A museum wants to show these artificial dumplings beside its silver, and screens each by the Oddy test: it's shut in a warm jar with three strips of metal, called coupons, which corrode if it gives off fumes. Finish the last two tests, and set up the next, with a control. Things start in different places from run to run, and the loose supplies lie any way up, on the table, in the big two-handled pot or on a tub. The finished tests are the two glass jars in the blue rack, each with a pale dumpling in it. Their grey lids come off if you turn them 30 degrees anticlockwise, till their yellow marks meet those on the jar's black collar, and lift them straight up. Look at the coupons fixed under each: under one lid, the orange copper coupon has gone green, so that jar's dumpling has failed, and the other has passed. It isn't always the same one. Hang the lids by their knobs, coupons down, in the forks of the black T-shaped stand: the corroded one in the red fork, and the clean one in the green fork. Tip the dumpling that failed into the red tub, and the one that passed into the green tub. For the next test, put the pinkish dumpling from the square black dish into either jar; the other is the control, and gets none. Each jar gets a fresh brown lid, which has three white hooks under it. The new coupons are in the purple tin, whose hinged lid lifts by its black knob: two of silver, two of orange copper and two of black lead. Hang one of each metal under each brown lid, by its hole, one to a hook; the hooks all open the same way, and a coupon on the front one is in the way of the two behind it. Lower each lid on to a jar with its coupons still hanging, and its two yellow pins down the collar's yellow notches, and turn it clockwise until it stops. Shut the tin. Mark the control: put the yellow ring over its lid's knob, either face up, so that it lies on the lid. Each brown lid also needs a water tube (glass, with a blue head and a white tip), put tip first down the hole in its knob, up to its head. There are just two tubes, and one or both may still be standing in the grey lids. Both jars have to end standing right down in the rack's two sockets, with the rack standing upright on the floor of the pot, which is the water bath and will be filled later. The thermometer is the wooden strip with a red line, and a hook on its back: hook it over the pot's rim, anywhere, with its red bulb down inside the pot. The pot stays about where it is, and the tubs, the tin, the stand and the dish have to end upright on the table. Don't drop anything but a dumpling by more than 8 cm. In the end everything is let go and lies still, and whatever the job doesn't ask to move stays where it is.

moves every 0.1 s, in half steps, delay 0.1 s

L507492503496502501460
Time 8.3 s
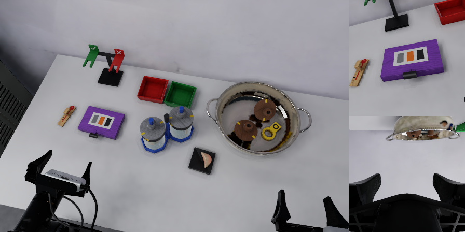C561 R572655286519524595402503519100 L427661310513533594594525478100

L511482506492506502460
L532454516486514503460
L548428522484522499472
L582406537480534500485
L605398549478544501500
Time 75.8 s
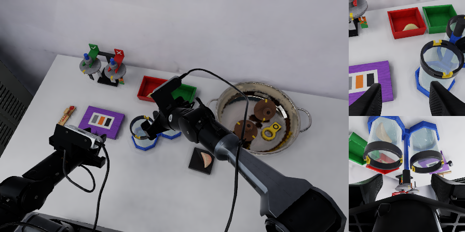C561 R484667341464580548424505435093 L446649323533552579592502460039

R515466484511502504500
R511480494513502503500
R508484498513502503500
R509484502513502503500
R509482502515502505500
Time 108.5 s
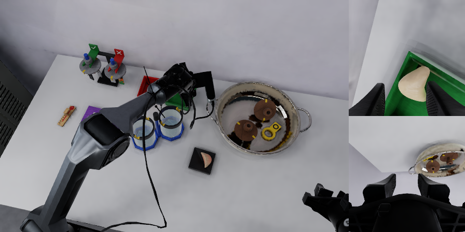C561 R585652286528577557407508535042 L513685386520584551515548414034

L503538512
L504526511
L504518509
L501518506
L501514504
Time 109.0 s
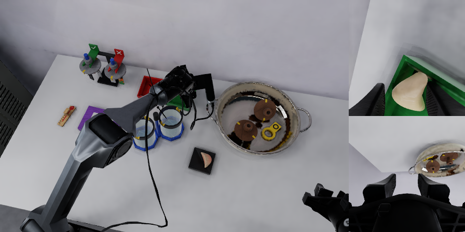C561 R585652286528577557407508535042 L513689387519584550514548413034

L501514504
L499514504
L501512504
L500510502
L500506500
hold
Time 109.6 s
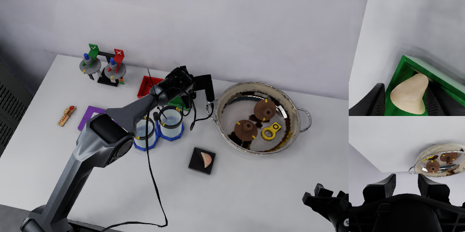C561 R585652286528577557407508535042 L513691388519584550514548414034

hold
hold
L500498500500500500495
L500498500500500500495
L500500500500500500492
L500500500500500500492
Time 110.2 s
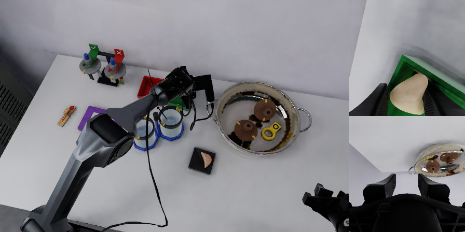C561 R585652286528577557407508535042 L513691388519584550514548414028

L500500500500500500492
L500498500500500500492
L500500500500500500492
L500500500500500500492
L500500500500500500495
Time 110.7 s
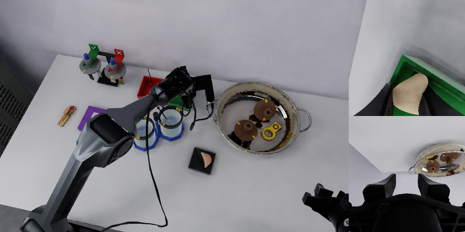C561 R585652286528577557407508535042 L513691388519584550514548414019

L500500500500500500495
L500500500500500500506
hold
L494496499
L487492499
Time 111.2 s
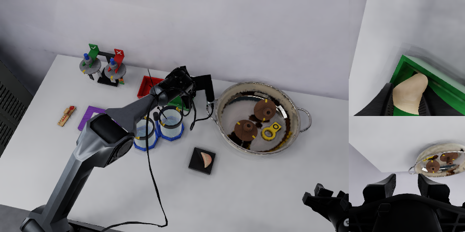C561 R585652286528577557407508535042 L513691388519584550514548414019

L481494498
L475492497
L471496500
L471500500
L480500500
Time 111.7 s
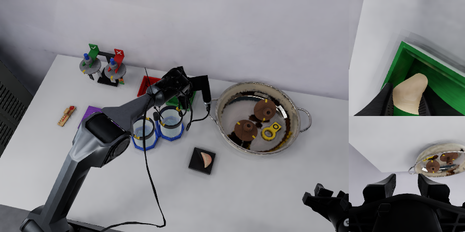C561 R585652286528577557407508535042 L510691388519584550513548414019

L487498499
L491496498
L491496498
L491496498
L493496497
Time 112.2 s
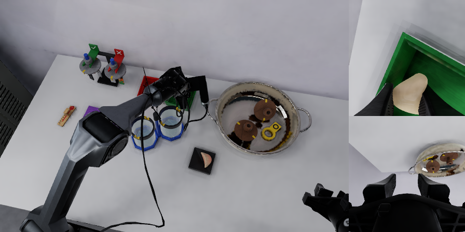C561 R585652286528577557407508535042 L509691388520584550513549414019

L496496499
hold
hold
hold
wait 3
L500500498500500500521
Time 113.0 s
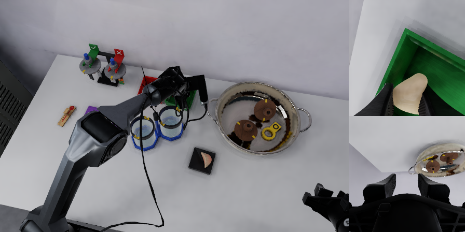C561 R585652286528577557407508535042 L508691388520584550514548414019

L500500498500500500521
L500502498500500500512
hold
hold
hold
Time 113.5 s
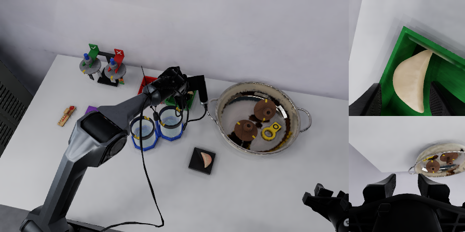C561 R585652286528577557407508535042 L508691387520584550514548413039

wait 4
L502494502
L500490502
L500470500
L498450498
L495434497
L495426497
L496424491501506504500
L497424486499512506500
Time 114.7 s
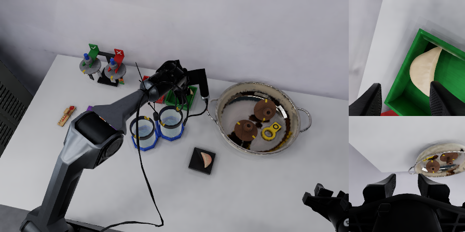C561 R585652286528577557407508535042 L508681387520584551515549414039

L503424456501524512500
L511422428500536518500
L520436385502556528500
L531456352504572536500
L536482335503584540500
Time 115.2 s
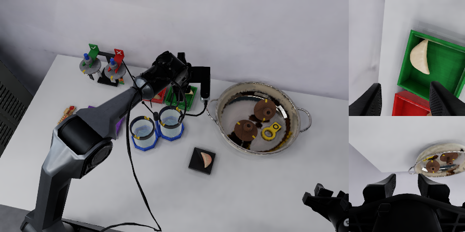C561 R585652286528577557407508535042 L510664375523585548491551414039

L536496335503590544500
L533508339506592546500
L531516340506592546500
L529536342508590545500
L528552345507588543500
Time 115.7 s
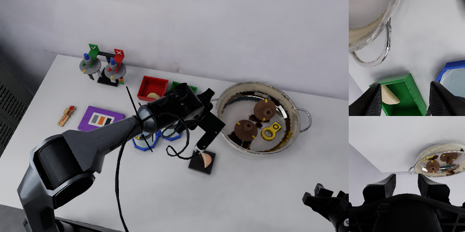C561 R585652286528577557407508535042 L521664337525591533426541446039

L523576372506574538500
L523590399507562531500
L522588448507544521500
L519588482506532517500
L510562498503518512500
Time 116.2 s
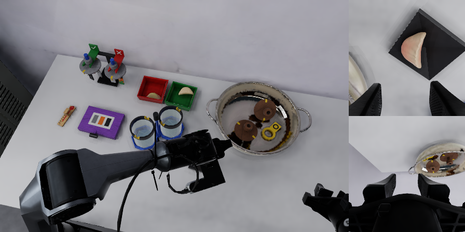C561 R585652286528577557407508535042 L525677317521594527406527479039

L503536503502510508500
L498518502501506506500
L497514503501504506500
L497514503501504506500
L497514503501504506500
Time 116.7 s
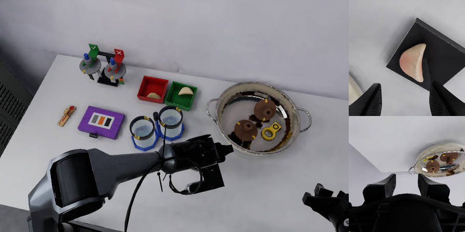C561 R585652286528577557407508535042 L526682317520594526405525483039

L497512503
L498506502
L498502500
hold
hold
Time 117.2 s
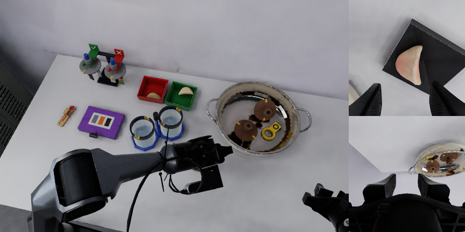C561 R585652286528577557407508535042 L526683317519595526404523485039

hold
L501516504500502500506
L504532507500504500506
L507548513500506500500
L507556515
L507550515
L507544513
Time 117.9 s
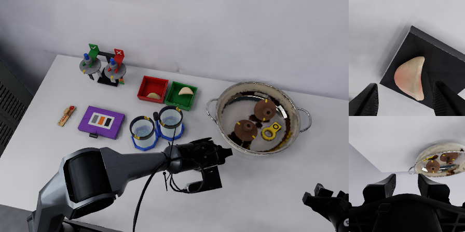C561 R585652286528577557407508535042 L527690318519595526403523488045

L504526507
L501514504
L500504502
L498504502
L498504502
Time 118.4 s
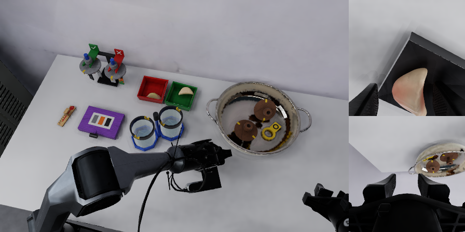C561 R585652286528577557407508535042 L528694319519595526403523489045

L498504502
hold
hold
hold
hold
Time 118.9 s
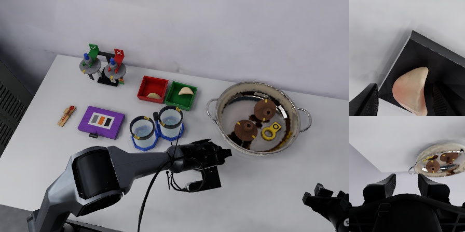C561 R585652286528577557407508535042 L528695320520595526403523489045

L498502498498500502495
L498502498498500502495
L500500498498500502492
L500500498500500500492
L500498500500500500492
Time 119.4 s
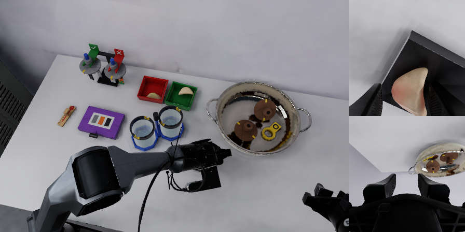C561 R585652286528577557407508535042 L528695320520595526403523489036

L500498500500500500492
L500498498500500500492
L500498500500500500492
L500498500500500500492
L500498500500500500492
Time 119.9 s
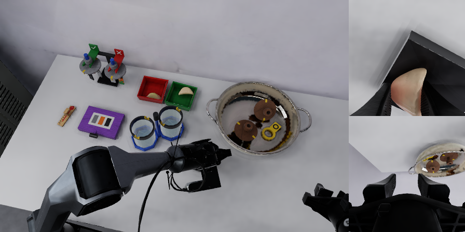C561 R585652286528577557407508535042 L528695320520595526403523489022

L502498500500500500492
L500498500500500500492
L500498502500500500495
L502498502500500500495
L502498500500500500506
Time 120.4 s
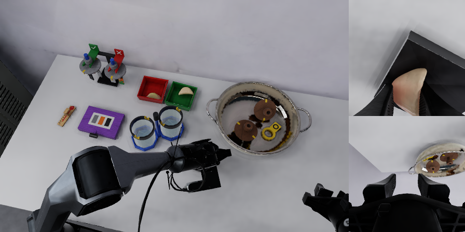C561 R585652286528577557407508535042 L528695320519595526403523489020

hold
hold
hold
L500486500
L500472500
L500450498498496498500
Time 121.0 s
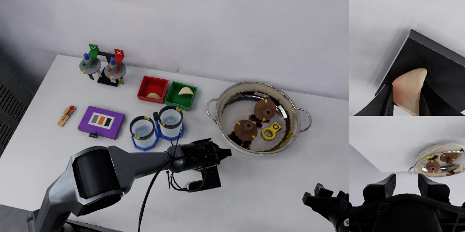C561 R585652286528577557407508535042 L528695320519595526403522489020

L500428498497494497500
L482406492494474491500
L463394488489456486500
L437396483482430481500
L420402479477414478500
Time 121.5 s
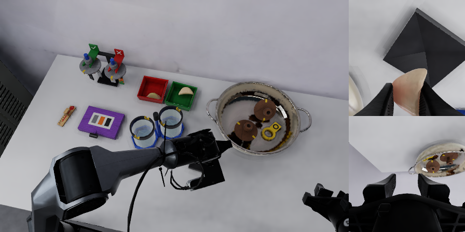C561 R585652286528577557407508535042 L525679319519595526407525475020

L409422475473404477500
L405434476471400478500
L406446482471398478500
L407454485473398477500
L407464494473400477500
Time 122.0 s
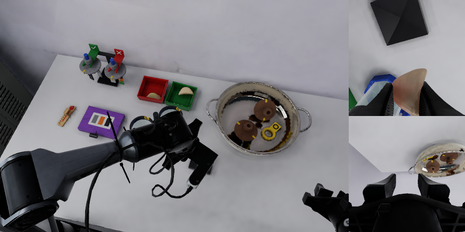C561 R585652286528577557407508535042 L507663318517596522447528420020

L406472500472400475500
L406482512472400475500
L406490518472400475500
L409496534474400475500
L411498544475400477500
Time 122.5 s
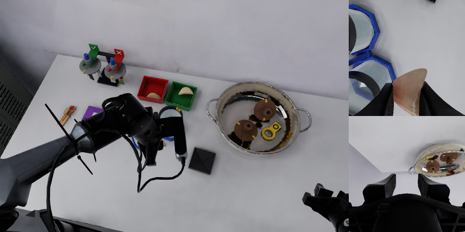C561 R585652286528577557407508535042 L485658322517597518515515402020

L436498563476408476500
L457498577479416478500
L484514575482430481500
L499534572484440483500
L504548548487456486500
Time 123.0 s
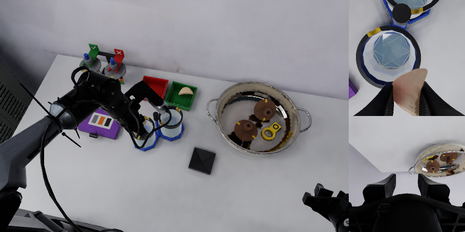C561 R585652286528577557407508535042 L472661337520597514571496430020

L509550533494466489500
L508532519498480492500
L506520509499488496500
L503510503499494496500
L503506503502494498500
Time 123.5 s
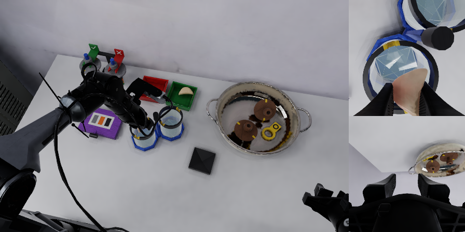C561 R585652286528577557407508535042 L472666340521597514579491439020

L503506503
L502504502
hold
hold
hold
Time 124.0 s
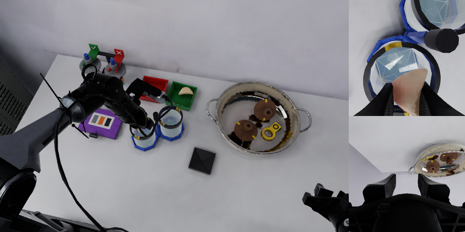C561 R585652286528577557407508535042 L472667341522596515581491442019

hold
hold
L502514500
L502528500
L502538502
L504542501500502498500
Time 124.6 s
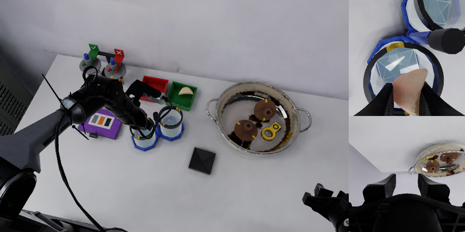C561 R585652286528577557407508535042 L472670341522596516581491443019

L504530501
L504516499
L502506500
L502504500
L502504500
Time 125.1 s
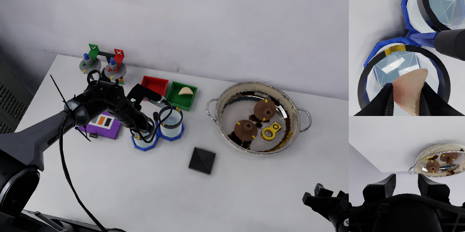C561 R585652286528577557407508535042 L472673341523596516581490443019

L502504500
L500504500
hold
hold
hold
hold
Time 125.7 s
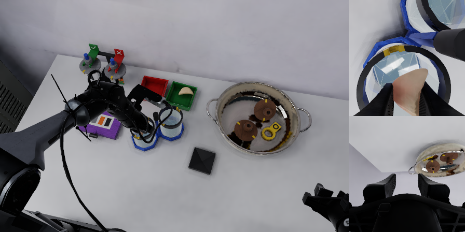C561 R585652286528577557407508535042 L473674341523596515581490442019

L500500500500500500516
L500500500500500500516
L500500500500500500510
hold
hold
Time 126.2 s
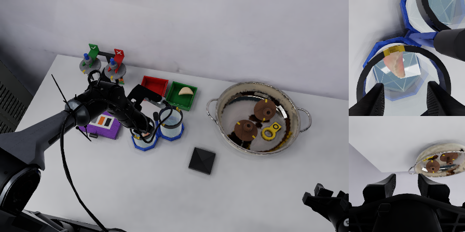C561 R585652286528577557407508535042 L473674341523596515581490442035

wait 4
L500490500
L498482500
L498460498
L498438498
L495430497506500501500
L491434498513498501500
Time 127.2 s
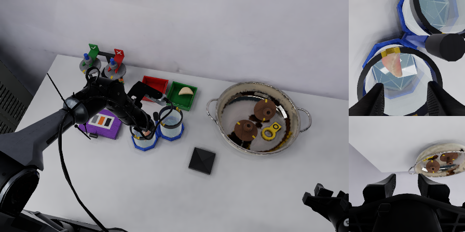C561 R585652286528577557407508535042 L473669341524596515580489441035

L472450496519494504500
L460462494524492507500
L438482489533488511500
L426498489542484515500
L414512490552486513500
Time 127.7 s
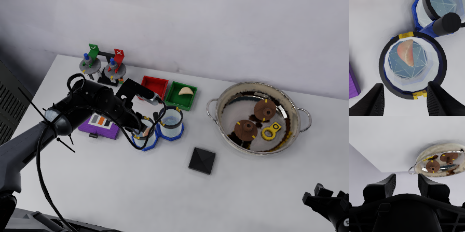C561 R585652286528577557407508535042 L466662339519594529583500444035

L410520493558488512500
L408526493560492503500
L410528493560496495500
L408532493550492485500
L408538493538486477500
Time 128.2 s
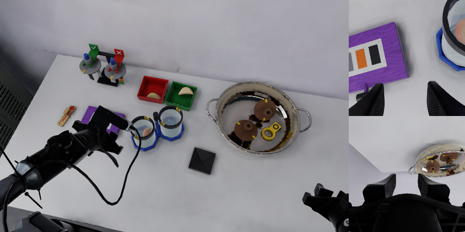C561 R585652286528577557407508535042 L446670334510578561586523455035

L421538497521482475500
L434536498509480474500
L450536507495482477500
L461544510485486477500
L480542511482492481500
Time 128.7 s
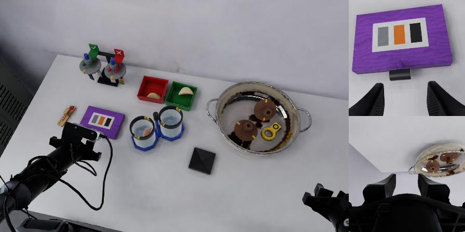C561 R585652286528577557407508535042 L429680333512571569595511472035

L491534516485496487500
L498516517492498492500
L501504512
L500496508
L499496506
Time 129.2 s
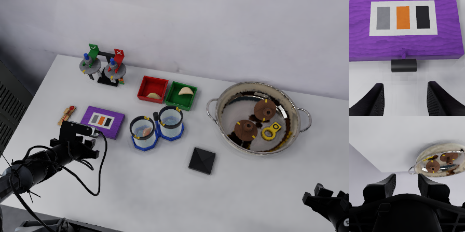C561 R585652286528577557407508535042 L428685334515575564596503474035

L499496506
L499496506
L499496506
L501498504
hold
